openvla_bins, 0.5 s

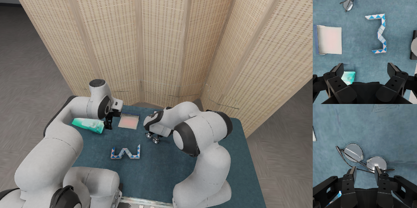R -15 243 1154, -32 63 71, 93 35 11, 36. L -266 110 924, -2 62 78, -8 78 -62, 85. Camera 1113, 3 -62 -78

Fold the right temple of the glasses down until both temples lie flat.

124 134 137 128 128 128 109 128 128 128 128 128 128 255
